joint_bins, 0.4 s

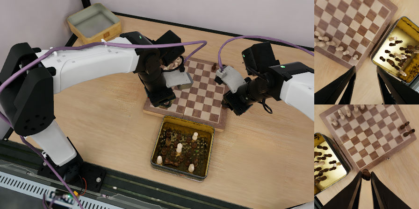R joints 29 92 70 -46 -10 -26, 307 -103 118, 23 32 -92, 84 -55 2, 17. L joints -35 93 72 -55 8 20, 264 88 118, 13 -24 -96, -84 -55 2, 41. Camera -119 6 725, 51 14 -85, 27 -96 0

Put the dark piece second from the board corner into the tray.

170 109 109 116 119 98 0 150 164 171 127 111 74 125
